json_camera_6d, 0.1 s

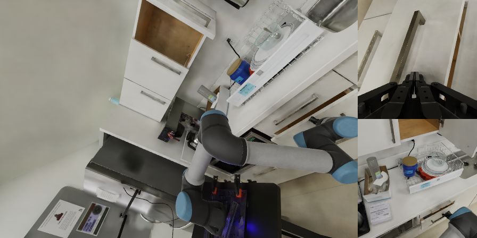R 737 29 753, 49 0 87, -74 -52 42, 1. Camera 551, -89 -43 -16
{"arm": {"position": [0.737, 0.029, 0.753], "rotation": [-0.456, 0.853, 0.252, -0.744, -0.521, 0.419], "gripper": 0.001}}

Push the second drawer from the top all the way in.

{"arm": {"position": [0.740, 0.019, 0.766], "rotation": [-0.455, 0.855, 0.249, -0.747, -0.519, 0.416], "gripper": 0.000}}
